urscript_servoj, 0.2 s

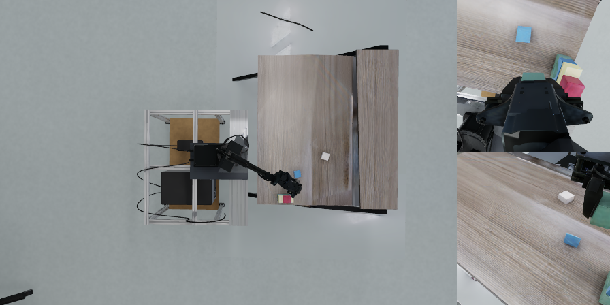R joints -27 -7 24 1 73 -42, 236 -112 140, 0 0 -100, 25 -97 0, 30. Camera 55 17 1978, -3 0 -100, 100 1 -3
servoj([-0.4704, -0.1207, 0.4158, 0.0114, 1.2698, -0.7331])
rq_move(107)

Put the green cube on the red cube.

servoj([-0.6106, -0.0645, 0.2744, 0.0136, 1.3590, -0.7600])
rq_move(192)
